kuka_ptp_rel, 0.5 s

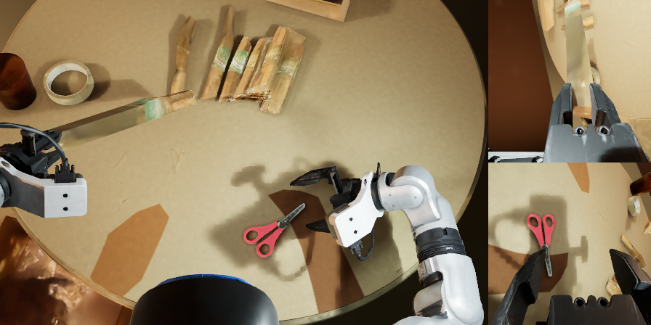R joints -33 -56 30 28 17 -53 72, 273 -137 123, 9 79 -60, 70 38 60, 75. L joints -19 68 19 -15 9 -3 -72, 321 227 245, 77 -35 -53, -53 11 -84, 17. Camera -3 3 851, 43 -5 -90, -2 -100 5

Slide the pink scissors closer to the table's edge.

R: PTP_REL {A1 -10.00, A2 5.38, A3 9.91, A4 -5.45, A5 -7.60, A6 19.48, A7 6.67}
R: GRIP(75.7)
L: PTP_REL {A1 -17.29, A2 7.99, A3 -22.08, A4 1.51, A5 12.46, A6 14.53, A7 -0.28}
L: GRIP(0.0)
